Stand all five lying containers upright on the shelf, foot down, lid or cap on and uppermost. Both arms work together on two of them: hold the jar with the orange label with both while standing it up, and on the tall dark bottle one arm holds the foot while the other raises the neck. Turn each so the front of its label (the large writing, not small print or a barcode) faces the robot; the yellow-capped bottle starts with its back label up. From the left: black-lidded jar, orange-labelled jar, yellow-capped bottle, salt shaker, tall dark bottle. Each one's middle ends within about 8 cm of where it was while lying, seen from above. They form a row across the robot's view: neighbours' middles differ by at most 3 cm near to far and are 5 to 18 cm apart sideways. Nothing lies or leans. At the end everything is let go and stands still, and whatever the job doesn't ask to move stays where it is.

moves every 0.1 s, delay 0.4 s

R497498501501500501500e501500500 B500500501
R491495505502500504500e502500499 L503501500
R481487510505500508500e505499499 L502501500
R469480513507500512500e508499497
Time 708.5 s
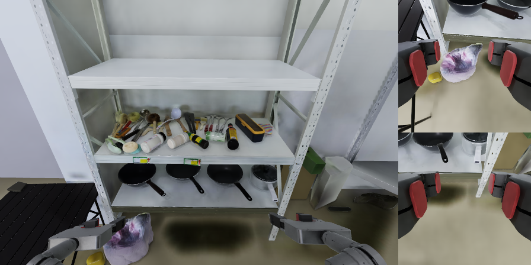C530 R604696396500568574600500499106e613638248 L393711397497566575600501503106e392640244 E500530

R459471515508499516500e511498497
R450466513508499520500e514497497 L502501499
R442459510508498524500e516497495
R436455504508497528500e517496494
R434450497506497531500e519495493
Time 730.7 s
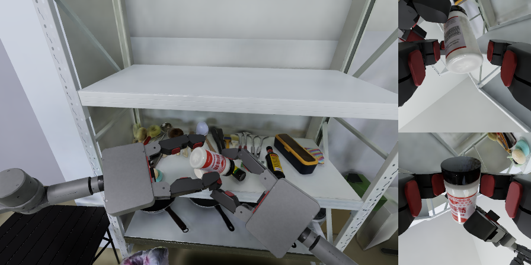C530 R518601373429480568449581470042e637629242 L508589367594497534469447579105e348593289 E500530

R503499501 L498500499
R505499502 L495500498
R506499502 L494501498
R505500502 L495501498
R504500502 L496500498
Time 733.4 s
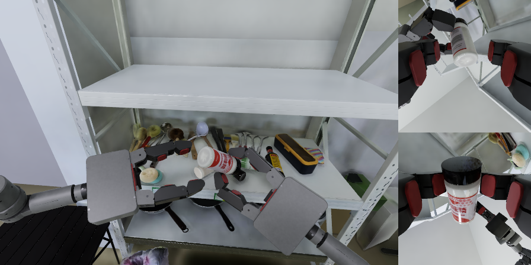C530 R524601374429480568449580470041e644625244 L496596364594497534470446579106e343600277 E500530

L470527478501500500500e500511464
L481516485e500506477
L492506494e500502490
L499502498
hold
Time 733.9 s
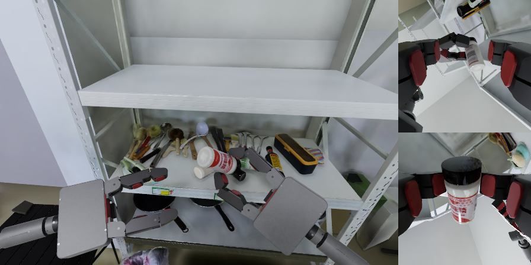C530 R523601374429480568449580470041e644625244 L477615354594497534470447579106e342611256 E500530

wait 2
R496502502501500498490e499500504
R485508506504499493490e494502513
R471516512509499485490e487504524
R459522518514499477490e481504535
R450527523517498471490e475501544
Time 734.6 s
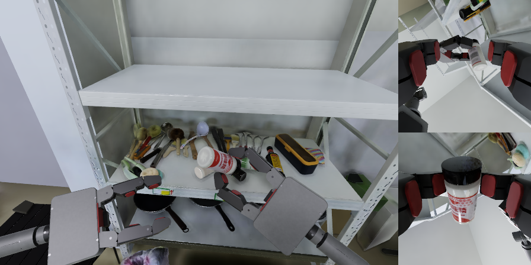C530 R523601375429481568449581470041e643625245 L474618351594497534470447579106e342613251 E500530

R446527528521497467490e471496552
R447526533524497463490e469489557
R452523538526497460490e466482559
R460519541528497459490e464476557
R469510543528497459490e464471552
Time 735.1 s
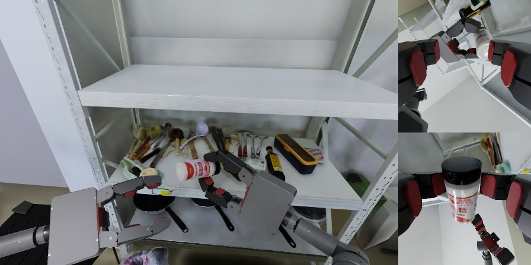C530 R505613383422495563485598489041e635626261 L474618351594497534470447579106e342613251 E500530

R480501545526498462490e465468546
R489494542524499466490e469467538
R496489536520499471490e475470529
R500489528515500478490e480476521
R501491517509500487490e488485512
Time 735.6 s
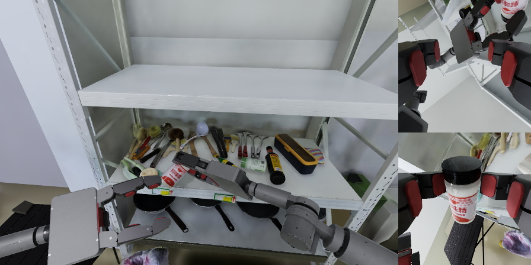C530 R485624404426522563553578535041e618616288 L474618351594497534470447579106e342613251 E500530

R500495507504500495490e495494504
hold
hold
hold
hold
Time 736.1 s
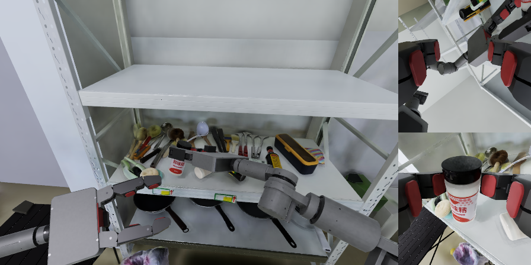C530 R484620419436532570576540552041e608604300 L474618351594497534470447579106e342613251 E500530

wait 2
R496502503501500498490e494499501
R486507511504500493490e479495504
R475511518507500488490e462489507
R467510520510499484490e452484506
R466506518511499483490e450482503
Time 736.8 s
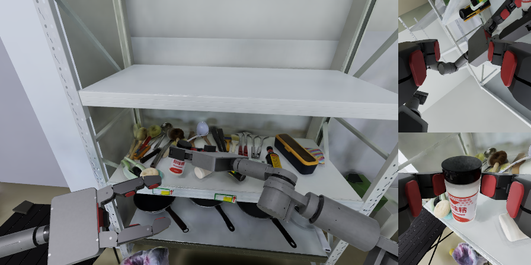C530 R484620419436532570576539552041e606603301 L474618351594497534470447579106e342613251 E500530

R471501513510499485490e457483500
R481498507507499490490e472489499
R492498503503499496490e489496499
R498500500
hold
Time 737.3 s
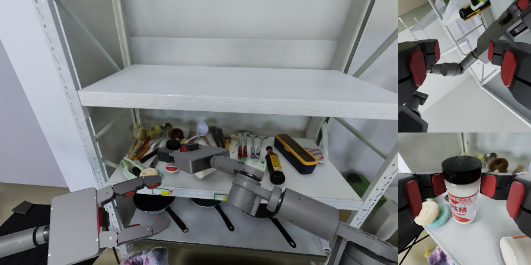C530 R472625429444536575582512556041e588598303 L474618351594497534470447579106e342613251 E500530

hold
hold
hold
R501505500e499504497
R501516498501502500490e497511493
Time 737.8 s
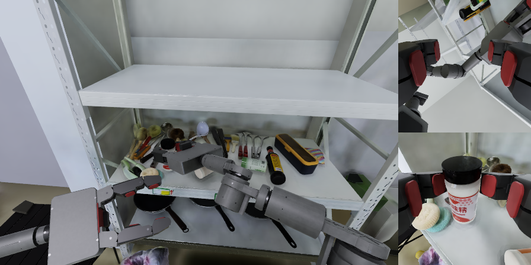C530 R468624430446536576582505557041e581595302 L474618351594497534470447579106e342613251 E500530

R500519497e496512492
R499511497e498507495
hold
hold
hold
hold
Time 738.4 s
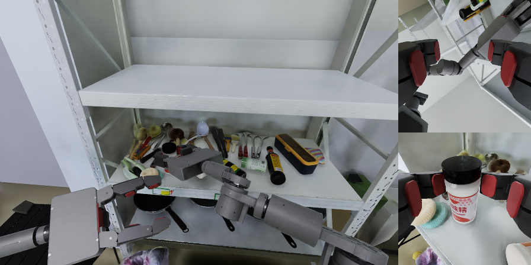C530 R469630430447536577583504555041e581598300 L474618351594497534470447579106e342613251 E500530

R500500500500500500540
R500500500500500500540
R500500500500500500540
R500500500500500500534
R500500500500500500539
R500501500500500500517
hold
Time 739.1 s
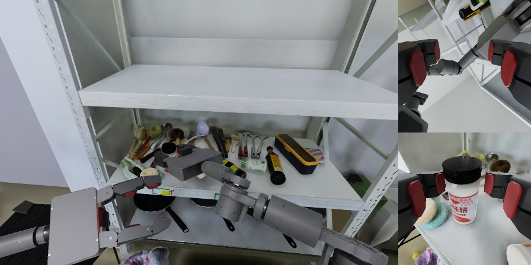C530 R469629429447536577583504555076e581599300 L474618351594497534470447579106e342613251 E500530

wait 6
R503499496
R506498491
R508499490
R509501492
R507500493
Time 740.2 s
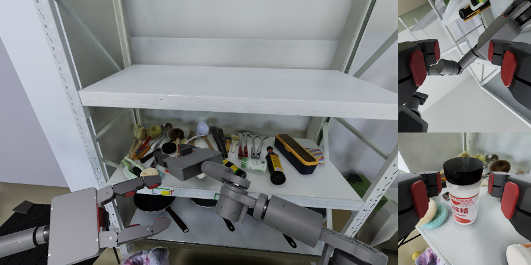C530 R468629429447536577583503556106e581599300 L474618351594497534470447579106e342613251 E500530

R505500493e510501502
R505500495e509499503
R505500496
R504499496
R504500495
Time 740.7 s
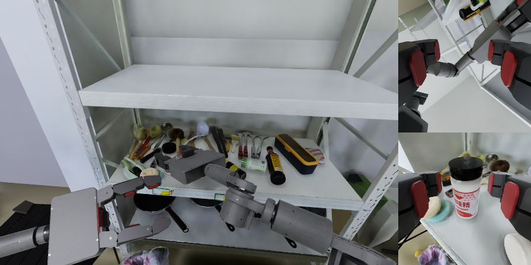C530 R471628424447535577583504556106e586602300 L474618351594497534470447579106e342613251 E500530

R504501496
R504500497
R503500496
R503500496
R502500497
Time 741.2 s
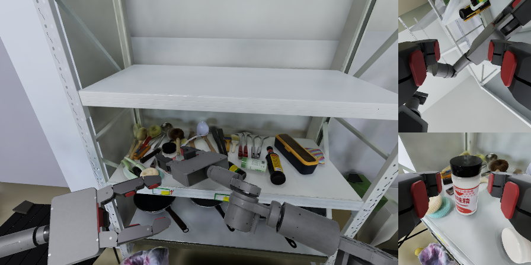C530 R473628422447535577583504556106e589603300 L474618351594497534470447579106e342613251 E500530

R503500497
R503500497
R503500497
R503500496
R503500496
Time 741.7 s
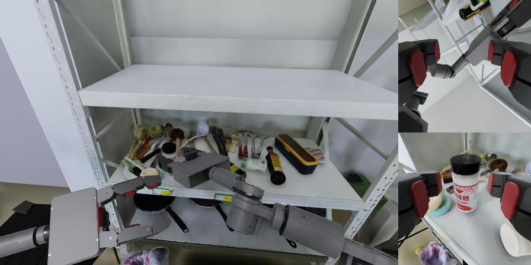C530 R474627420447535577583504556106e591604299 L474618351594497534470447579106e342613251 E500530

R503500497
R502500498
hold
hold
hold
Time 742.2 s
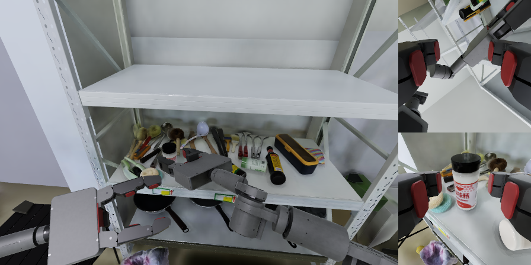C530 R475627418447535577583504556106e593605299 L474618351594497534470447579106e342613251 E500530

hold
R502499500498501501500e501500500
R505495499494503506500e502501500
R509490496489505512500e503502499
R512485492485506517500e505504498
R514482487480507521500e505505498
R513479480477507524500e504505497
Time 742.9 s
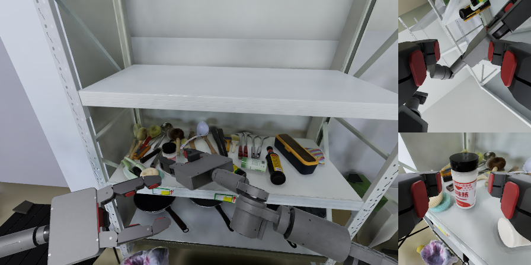C530 R476627418447536577583505555106e593606299 L474618351594497534470447579106e342613251 E500530

R512475473475505525500e504506497
R510470464473503526500e504507496
R510464456473500527500e505508496
R509458449476498527500e505509494
R511453446478496525500e504510494
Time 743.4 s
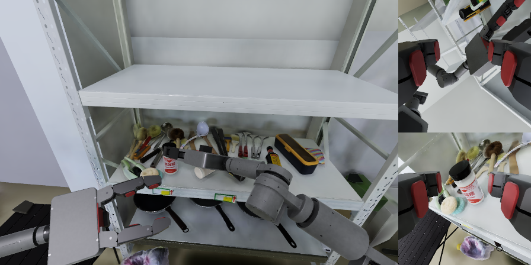C530 R483617411442541570579551535106e596608297 L474618351594497534470447579106e342613251 E500530

R514453444481494522500e502508495
R517452445485493520500e502508495
R518456447488492517500e501508495
R519464453491493513500e500507495
R517471461494494510500e500506495
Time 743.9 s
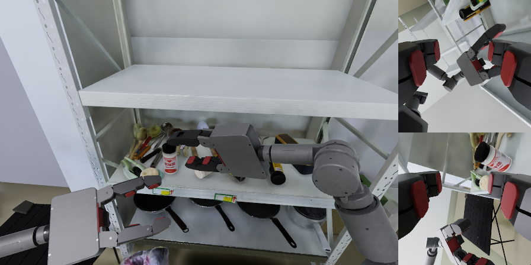C530 R489596386422536551544590505106e598612295 L474618351594497534470447579106e342613251 E500530

R514480471497496508500e500506496
R508489482498498505500e500504496
R503496493e500501499
hold
hold
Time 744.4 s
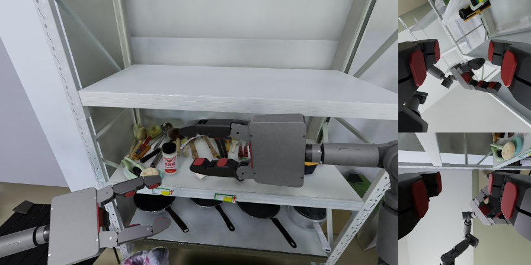C530 R498577363409521536520598493106e599615293 L474618351594497534470447579106e342613251 E500530

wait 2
L503498499502501502500e499499503
L510494496510504505500e502499512
L518491492520509510500e505499524
L523491489528513516500e508496535
L523494492535515520500e510492544
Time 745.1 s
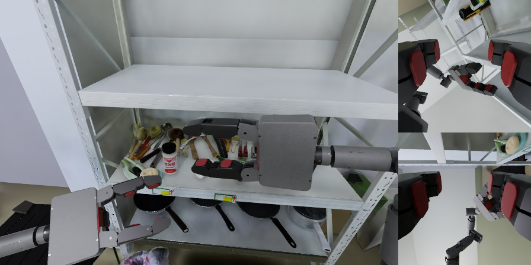C530 R499575360408519535517598492106e599616292 L474618351594497534470446579106e342613253 E500530

L519500499540515523500e512486549
L511505509542515526500e513479552
L501506522542514528500e514473552
L492503534540511528500e514468549
L485498541536509526500e513466541
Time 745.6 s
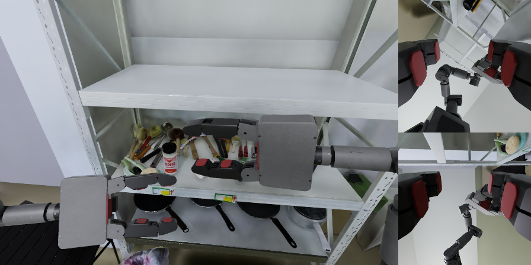C530 R499575360408519535517598491106e599616292 L483615347598510516501413548106e346610268 E500530

L481494542530506523500e512468534
L482490537523503518500e509474524
L487492524513502511500e505483514
L494496509505501504500e502493506
L499499501
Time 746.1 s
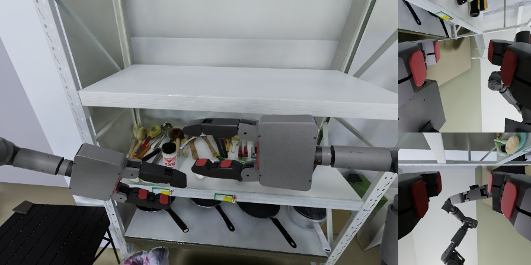C530 R499575360408519535517598491106e599616292 L482617359589543514545412484106e352597290 E500530

hold
hold
hold
L501502504502500501500e502500502
L505508514505501503500e509501506
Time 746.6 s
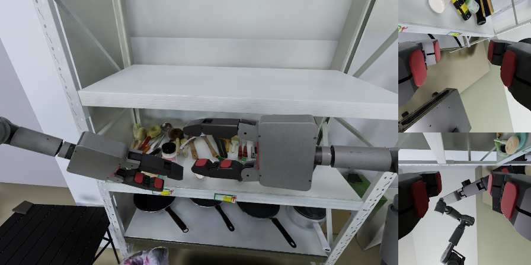C530 R499575360408519535517598491106e599616292 L477614369581554522558427464106e355590297 E500530

L510516527510502507500e519502512
L515521538515504510500e527503517
L520523544519506513500e534502520
L523523546522507516500e538501520
L525519546524509517500e541499519
L526513543524510518500e541497517
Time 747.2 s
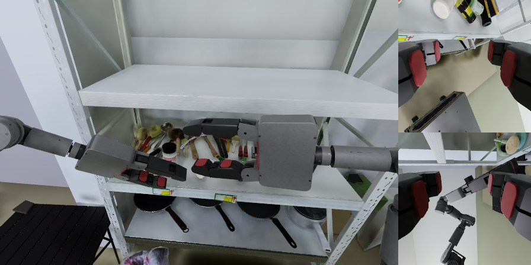C530 R499575360408519535517598491106e599616292 L480619376578558526562436456106e360591300 E500530

L525507538523509517500e539496514
L523501532521509515500e534495511
L519497524516507512500e527495508
L512497514510504508500e518496505
L505498505504502503500e507498502
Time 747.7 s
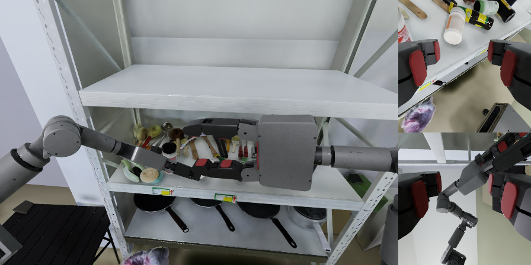C530 R499575360408519535517598491106e599616292 L492630399564565540566479428106e379590309 E500530

hold
hold
hold
hold
L502505503
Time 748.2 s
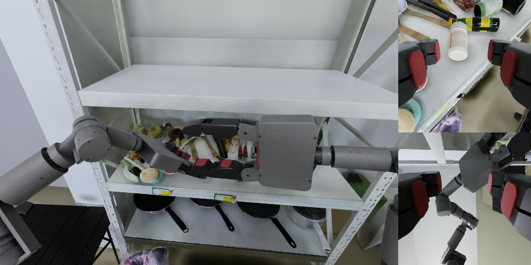C530 R499575360408519535517598491106e599616292 L499630407559565548561503421106e389589312 E500530

L504510505
L505512506
L506511506
L506511506
L507512506
L507512506
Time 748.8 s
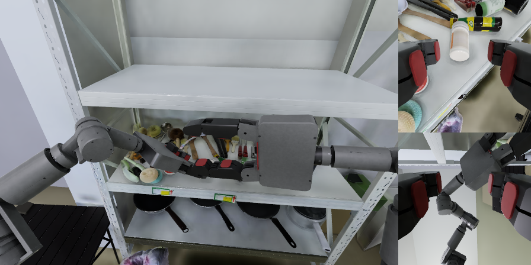C530 R499575360408519535517598491106e599616292 L499631409559565548561503421106e390589312 E500530

L506511506
L506511506
L506511506500499500500
L508510506
L509510506
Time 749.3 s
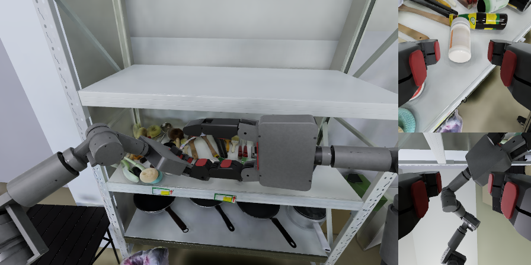C530 R499575360408519535517598491106e599616292 L502637412559565548561503421106e393591312 E500530

L509509507
L509509507
L509509506
L505505503500500500460
L502500501500500500460
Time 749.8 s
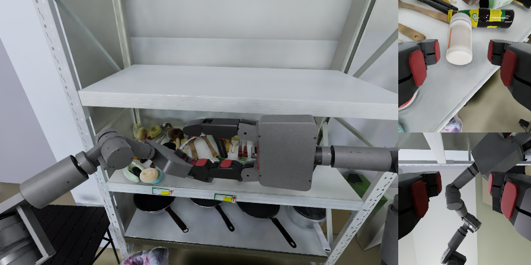C530 R499575360408519535517598491106e599616292 L505643415558565548562503421106e398592312 E500530

L500499501500500500460
L501500500500500500460
L501500500500500500462
L500499500500500500482
L500500500500500500488
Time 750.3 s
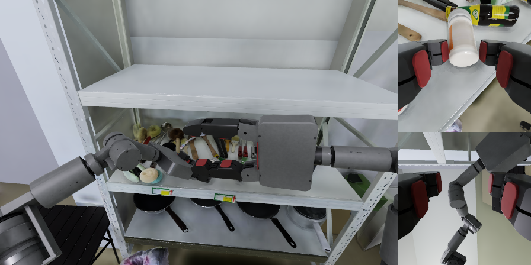C530 R499575360408519535517598491106e599616292 L508647417558566548562503421059e401591312 E500530

L500500500500500500488
L500499500500500500488
L500494500
L500488500
L500485500
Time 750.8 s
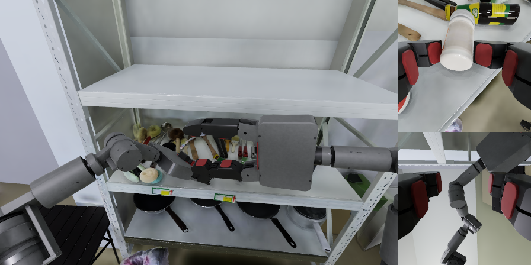C530 R499575360408519535517598491106e599616292 L508647417558566548562504421025e401591312 E500530

L500487500
L500488500
L500486500
L500485500
L500485500
L500486500
